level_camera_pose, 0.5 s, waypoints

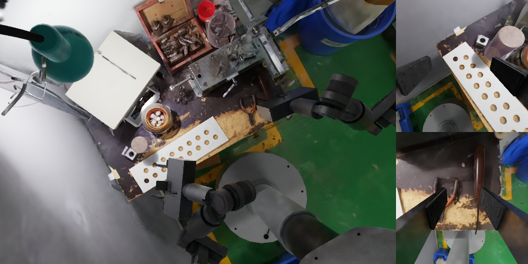R 240 958 151, -25 93 26, 91 14 39, 48. L -137 901 -128, -61 79 5, 9 1 100, 92. Camera 1025, 0 100 3, 100 0 0
R560739288475593526591514539048 L466725218439579505509501600092

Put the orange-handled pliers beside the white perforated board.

R549747272496598517598500522048
